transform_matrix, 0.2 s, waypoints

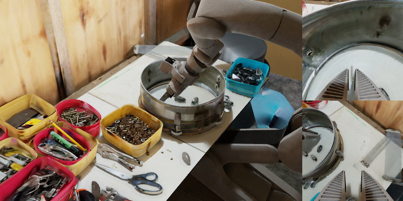R 535 -263 216, 30 26 -92, 64 -77 0, 41. L 570 66 32, 51 -1 -86, 0 -100 1, 16. Camera 49 1015 881, 40 -68 -61, -86 -51 0
right matrix: 0.705 0.641 0.304 0.535 0.586 -0.767 0.259 -0.263 0.399 -0.005 -0.917 0.216; gripper: 0.041
left matrix: 0.861 -0.004 0.508 0.570 -0.001 -1.000 -0.007 0.066 0.508 0.006 -0.861 0.032; gripper: 0.016

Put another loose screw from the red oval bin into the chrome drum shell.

right matrix: 0.705 0.641 0.304 0.535 0.587 -0.768 0.258 -0.263 0.398 -0.003 -0.917 0.216; gripper: 0.042
left matrix: 0.861 -0.005 0.509 0.571 -0.001 -1.000 -0.008 0.066 0.509 0.006 -0.861 0.033; gripper: 0.019
